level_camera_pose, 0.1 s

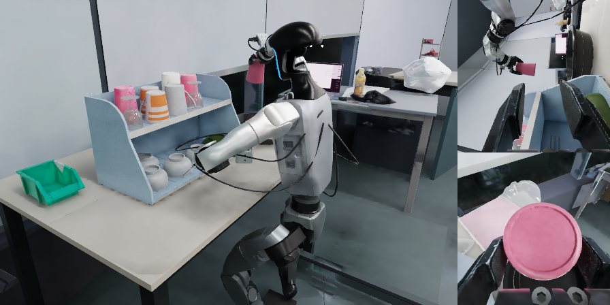R 121 187 1491, -31 47 83, 94 1 34, 64. L 44 378 1084, 56 -22 80, 1 97 26, 36. Camera 528, 0 37 93, 100 0 0
R530547623469547583594501534064 L511595521556478580501597526036

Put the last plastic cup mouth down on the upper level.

R521543619463547580591501541047 L511595521555478580501597526036
